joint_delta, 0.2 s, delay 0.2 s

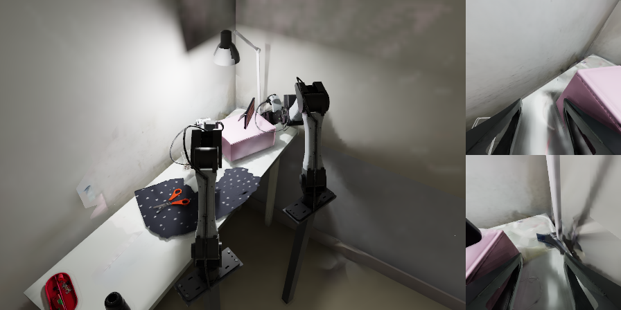R joints -33 121 59 32 -33 -11, 477 -429 58, 90 6 -42, 2 -99 -10, 62. L joints -37 135 85 24 -13 -12, 519 -115 59, 83 -35 -44, -35 -93 8, 62. Camera -451 491 982, 58 -46 -67, -62 -79 0

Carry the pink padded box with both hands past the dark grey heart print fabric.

R518524495543437503502 L482513500565518490502
